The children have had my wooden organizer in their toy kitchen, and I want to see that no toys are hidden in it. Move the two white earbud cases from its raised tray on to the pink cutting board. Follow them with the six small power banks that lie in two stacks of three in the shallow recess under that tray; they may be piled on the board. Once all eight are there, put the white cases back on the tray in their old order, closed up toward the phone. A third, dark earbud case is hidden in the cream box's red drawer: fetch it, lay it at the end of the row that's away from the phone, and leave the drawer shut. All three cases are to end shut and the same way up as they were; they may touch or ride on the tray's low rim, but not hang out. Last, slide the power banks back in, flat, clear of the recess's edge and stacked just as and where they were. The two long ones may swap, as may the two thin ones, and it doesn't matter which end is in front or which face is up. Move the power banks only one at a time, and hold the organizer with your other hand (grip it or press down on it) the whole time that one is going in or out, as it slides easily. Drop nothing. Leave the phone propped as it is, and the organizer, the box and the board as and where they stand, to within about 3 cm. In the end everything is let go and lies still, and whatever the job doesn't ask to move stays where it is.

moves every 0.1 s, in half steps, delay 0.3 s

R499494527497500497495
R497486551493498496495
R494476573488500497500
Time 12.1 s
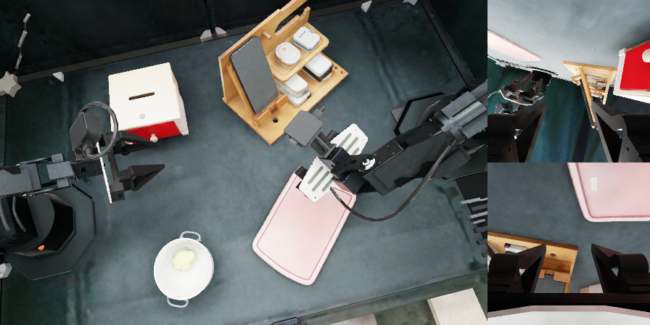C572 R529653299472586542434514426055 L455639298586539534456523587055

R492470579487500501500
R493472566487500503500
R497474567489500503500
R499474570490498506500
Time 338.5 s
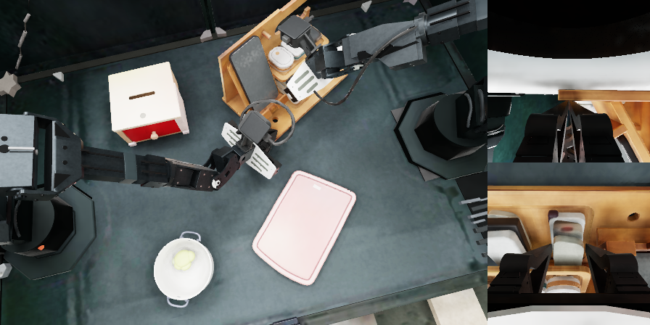C572 R525658346468590530428498430044 L514664321564541565429501570000

R523464481500500500500 L478550498495498511500
R534468463 L478550497495498511500
R544472447 L476550498493498513500
R544476431 L478550498493498511500
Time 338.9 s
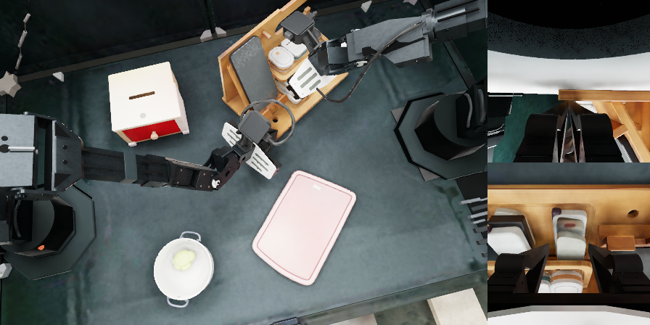C572 R527654346469590530428498431047 L514664321565541564429502570000

R544480425498500501500 L478548498493498511500
R533488442 L478548497493498511500
R533496453 L476550498493498511500
R536502457 L476550498493498511500
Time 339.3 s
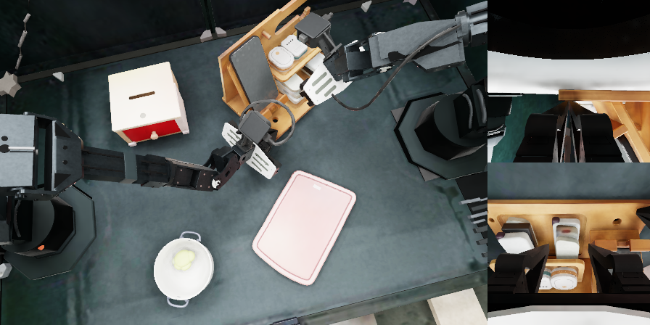C572 R533648337468590530428498431047 L514664321565541564429502570000

R529504468 L478524498495498511500
R519504484 L478500498495498511500
R511506497 L478480498494498509500
R509506498 L482456499495498505500
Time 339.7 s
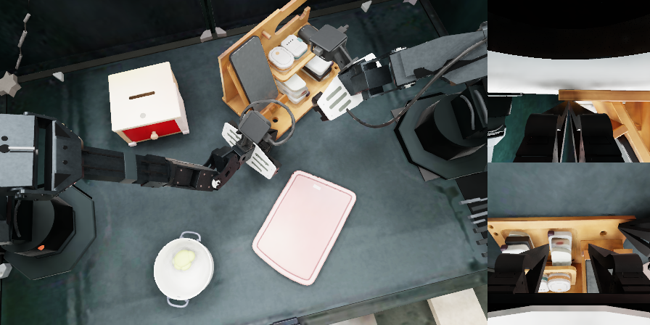C572 R537647329467590529428496431047 L514664321564541564429501570000

R509506498 L478442488
R509508498 L473436477
R504504499 L464448456500498502514
R502504499 L460458446500498502505
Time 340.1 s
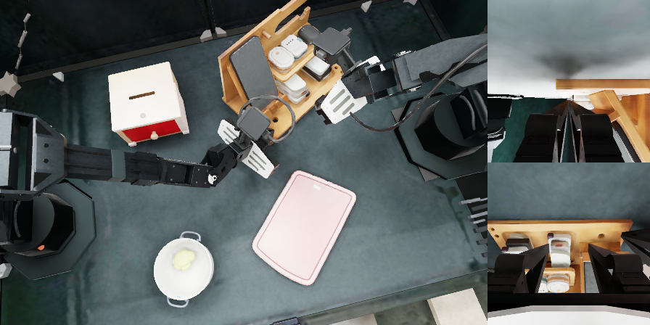C572 R538646328467590529428496430047 L512660320562546563429500570000

L469478461
L471486468500498500519
L468492471500498502524
L470492472500500502514
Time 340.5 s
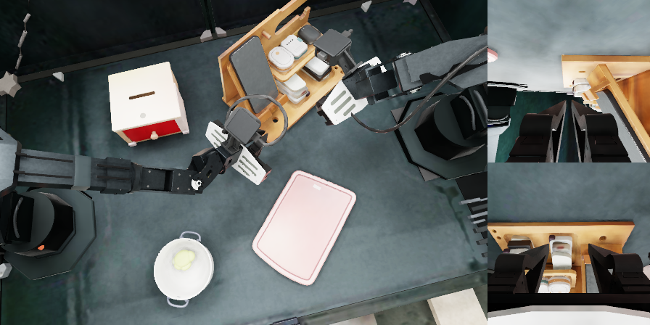C572 R539647327468590529428497430047 L507650313562547563428500570004

L476494473
L479500484
L483502487501498502516
L482504489501498502516
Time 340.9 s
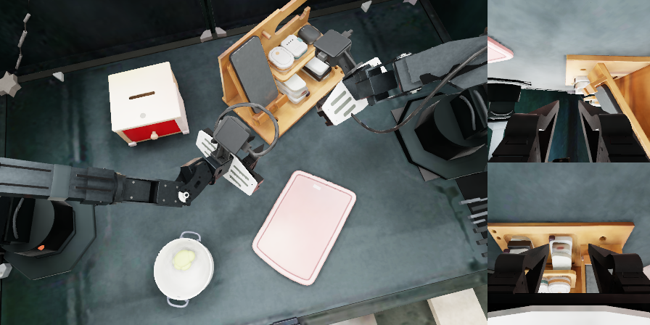C572 R539647327468590529428497430047 L503647308562547563428501570024

L482504489501500502509
L485504488
L486504490
L486506490
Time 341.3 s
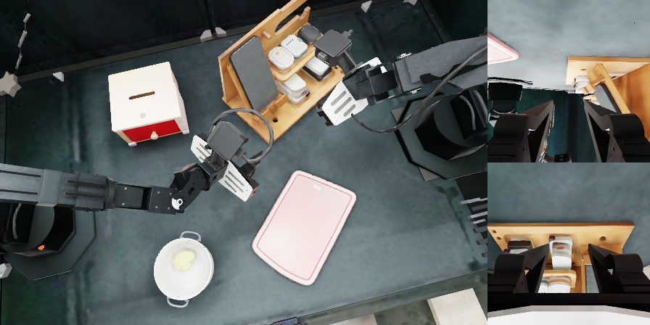C572 R539647327468590529428497430047 L501646305562547563428501569039

L485506492
L488506497
L492508500
L491508502
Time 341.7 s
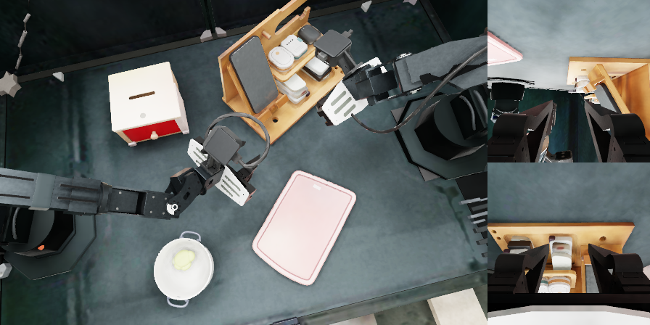C572 R539647327468590529428497430047 L500646303562547563428501570039

L494508500
L491508502
L494506500
L496506501
L500502500
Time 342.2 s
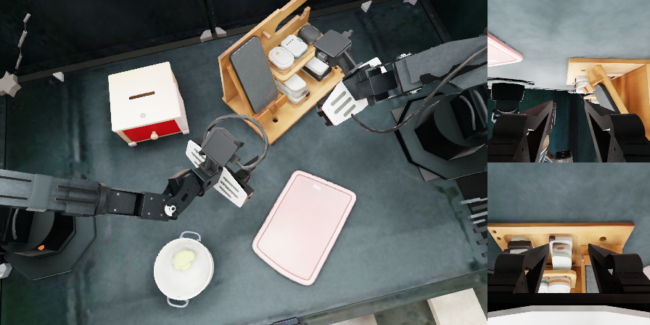C572 R539647327468590529428497430047 L499646302562547563428501570039

hold
hold
hold
hold
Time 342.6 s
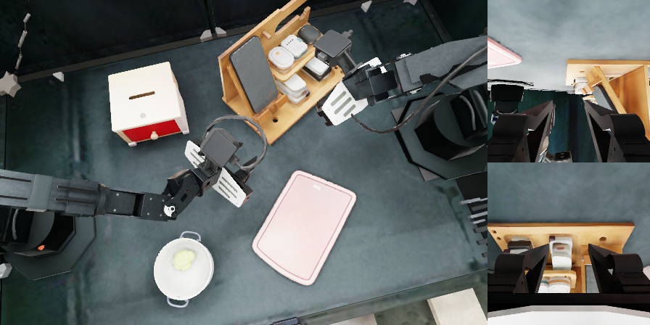C572 R539647327468590529428497430047 L498647303561547563428500569039

hold
hold
hold
hold
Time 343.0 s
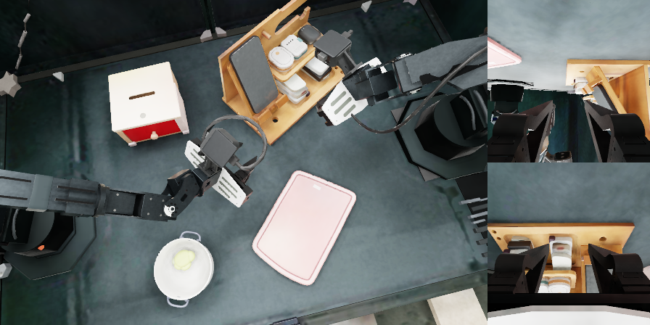C572 R539647327468590529428497430047 L498647302561547563428500569039

hold
hold
hold
hold
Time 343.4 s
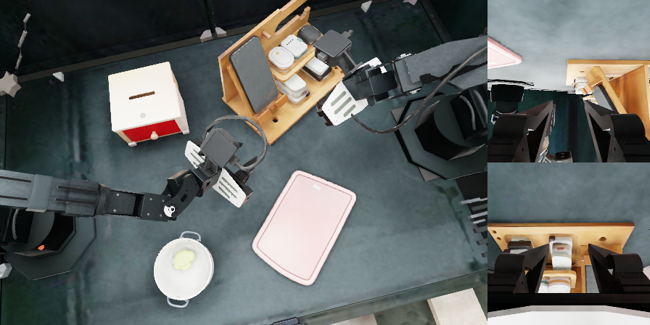C572 R539647327468590529428497430047 L498647302561547563428500570039

done
